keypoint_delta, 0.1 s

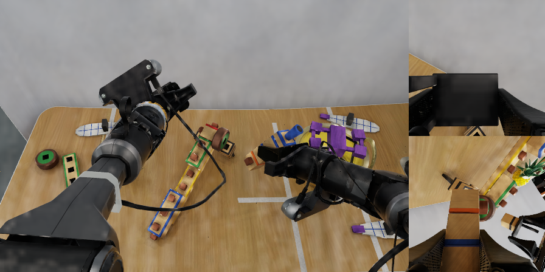R 128 510 348, -61 47 64, -79 -42 -45, 31. L -86 478 452, 6 53 85, 85 -47 23, 65. Camera 661, 0 80 60, 100 0 0

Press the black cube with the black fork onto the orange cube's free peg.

R499497498486489497507497507 L522503437544453487584474522
